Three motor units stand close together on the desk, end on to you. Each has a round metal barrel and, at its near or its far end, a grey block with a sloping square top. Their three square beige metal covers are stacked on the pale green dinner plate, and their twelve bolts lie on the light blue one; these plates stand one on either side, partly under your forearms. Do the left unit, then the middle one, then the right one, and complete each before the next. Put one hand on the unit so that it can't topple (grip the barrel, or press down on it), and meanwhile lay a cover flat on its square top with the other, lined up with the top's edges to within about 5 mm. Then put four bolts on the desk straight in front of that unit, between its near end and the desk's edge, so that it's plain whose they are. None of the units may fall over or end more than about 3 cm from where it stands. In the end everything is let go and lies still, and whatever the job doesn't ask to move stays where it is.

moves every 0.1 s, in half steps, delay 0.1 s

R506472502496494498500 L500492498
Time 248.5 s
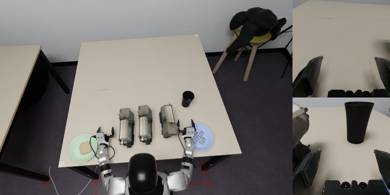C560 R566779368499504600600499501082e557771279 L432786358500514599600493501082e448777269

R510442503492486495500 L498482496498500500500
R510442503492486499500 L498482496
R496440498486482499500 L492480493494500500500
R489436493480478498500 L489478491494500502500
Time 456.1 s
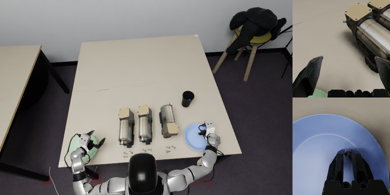C560 R595790353489578561598500519010e577741290 L432756334547536581587498450081e424751256

R494474506
R496490506
R500488506
R500488506
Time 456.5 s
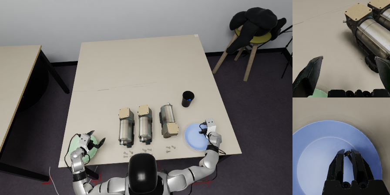C560 R594786353488578561598501519010e579738288 L432756334547536581587498450081e424751256

R502490506
R502492506
R502494504
hold
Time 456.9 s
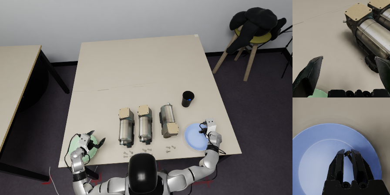C560 R594785354488577562598501519010e579738288 L432756334547536581587498450081e424751256

hold
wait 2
R476486496502496500490
R453472490504492500490
R425474482504486502490
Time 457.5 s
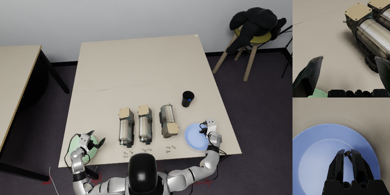C560 R593783352489577562598499519010e580737285 L432756334547536581587498450081e424751256

R413482483506484504490
R414488477508482507490
R416490475509482507490
R418490473510480505490
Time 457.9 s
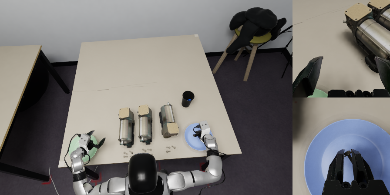C560 R580783346482577562596500528010e583732278 L432756334547536581587498450081e424751256

R418492473510480505490
R422496470508478505490
R426498468508476505490
R431502464508472503490
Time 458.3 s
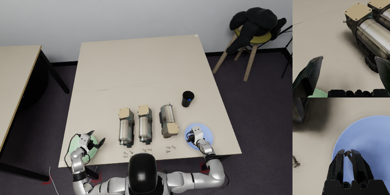C560 R568784339474575560592501539010e583728273 L432756334547536581587498450081e424751256

R431506462506472502490
R435508459504470500490
R437512457504468498490
R442518451502466498490e503514482
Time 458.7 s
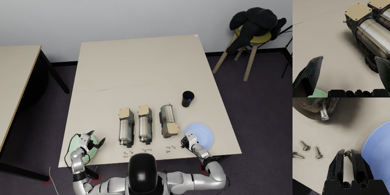C560 R558785333464574557585502552010e584727270 L432756334547536581587498450081e424751256

R446522452502466498490e503520484
R465520463500476498490
R473520466500480498490
R475522466498482500490
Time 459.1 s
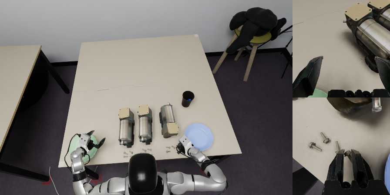C560 R550788326456574551575499566010e584729268 L432756334547536581587498450081e424751256

R473522466498482500490
R476520468498484500490
R484514477498490500490
R487514481498494500490
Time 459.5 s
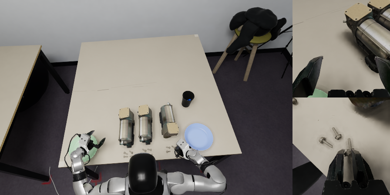C560 R546791322452574547569499572010e584730268 L432756334547536581587498450081e424751256

R489516481
R489518481
R491518481498496500490
R491518481
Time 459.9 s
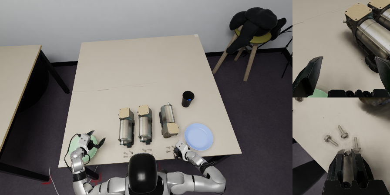C560 R545792320451574546568500573010e584732267 L432756334547536581587498450081e424751256

R491516481
R493512485498498500514
R493508489498498500509
R495506492498498500506
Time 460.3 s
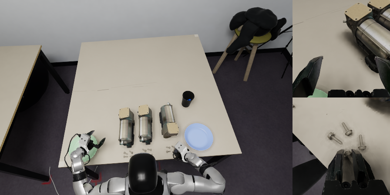C560 R544794319451574545567499574020e584733267 L432756334547536581587498450081e424751256

R497506490
R497506490
R497504492
R496502496
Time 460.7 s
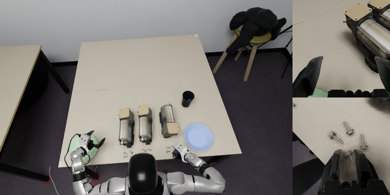C560 R543794318450574545567500574020e584733266 L432756334547536581587498450081e424751256

R498502496
R500502496
hold
hold
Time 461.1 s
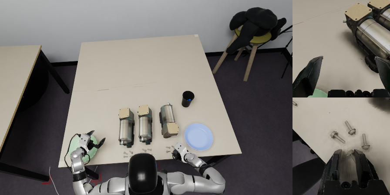C560 R543795318450575544567500574020e584732266 L432756334547536581587498450081e424751256

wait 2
R514480499
R530460498
R538444503
R537432519508500507500
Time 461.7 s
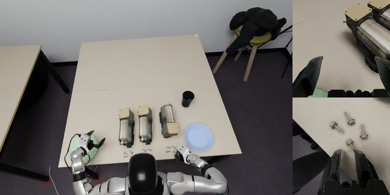C560 R549792314452578541567502574020e584727264 L432756334547536581587498450081e424751256

R538428525511500507540
R544430526512500503540
R553440514506500498540
R560450509504500498529
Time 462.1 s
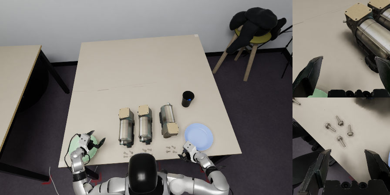C560 R556781316449574544566501575065e583722259 L432756334547536581587498450081e424751256

R544468505502500498516
R524484506502502498506
R508494503
R506498500
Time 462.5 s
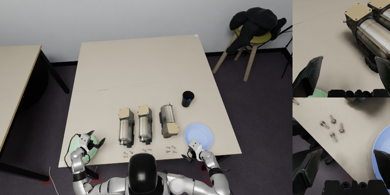C560 R561777317450574544566500575081e583722256 L432756334547536581587498450081e424751256

R506500500
R506500500
R506500500
hold
hold
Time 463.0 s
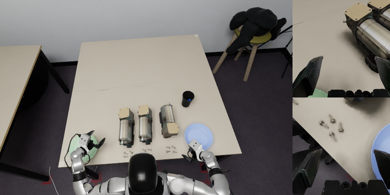C560 R561777317450574545567500574081e583722256 L432756334547536581587498450081e424751256

hold
hold
hold
hold
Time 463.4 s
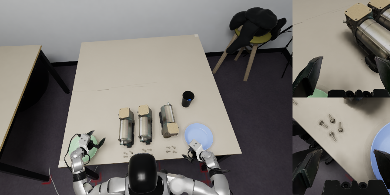C560 R561777317451574545567500574081e583722256 L432756334547536581587498450081e424751256

hold
hold
hold
hold
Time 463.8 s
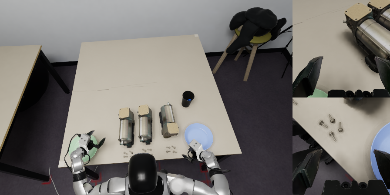C560 R561777317451574545567500574081e583722256 L432756334547536581587498450081e424751256

hold
hold
hold
hold
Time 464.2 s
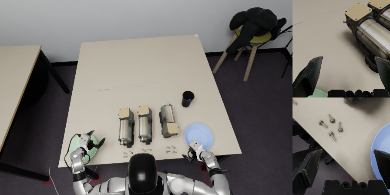C560 R561777317451574545567500574081e583722256 L432756334547536581587498450081e424751256

done
